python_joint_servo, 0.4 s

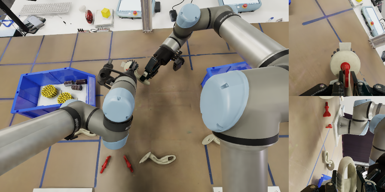R joints 96 -34 50 -34 -43 -263, 547 18 151, -73 66 -20, -20 7 98, 32. L joints -113 -111 -121 10 109 287, 580 76 166, 76 2 -64, 56 -52 65, 14. Camera 227 -10 687, 41 4 -91, -2 -100 -6
right.servo_j([1.681, -0.594, 0.877, -0.587, -0.752, -4.582])
right.gripper.move(0.032)
left.servo_j([-1.967, -1.944, -2.109, 0.167, 1.896, 5.003])
left.gripper.move(0.014)

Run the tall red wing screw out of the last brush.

right.gripper.move(0.001)
left.servo_j([-1.961, -1.960, -2.101, 0.176, 1.892, 5.007])
left.gripper.move(0.000)
